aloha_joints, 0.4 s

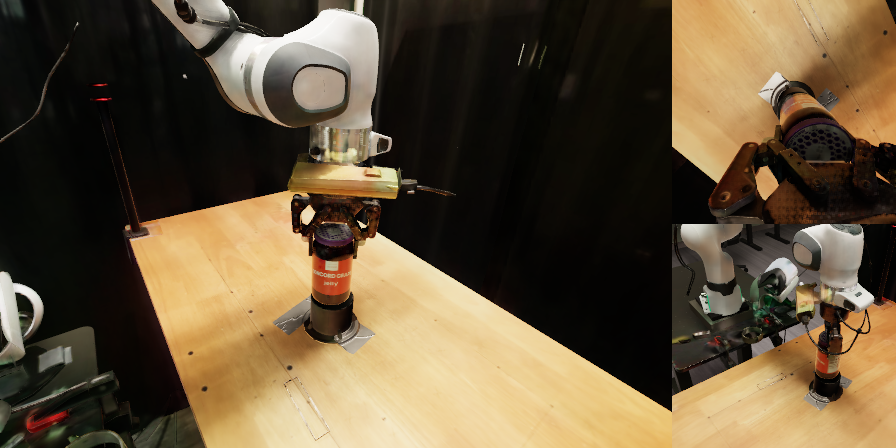R joints 22 16 -14 -119 5 135 -51, 574 85 163, -2 0 -100, -83 56 1, 71. Camera 307 -314 472, 50 73 -47, 84 -54 5
[0.389, 0.277, -0.251, -2.079, 0.093, 2.349, -0.896, 0.80]

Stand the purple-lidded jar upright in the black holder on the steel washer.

[0.388, 0.296, -0.250, -2.070, 0.098, 2.363, -0.898, 0.34]
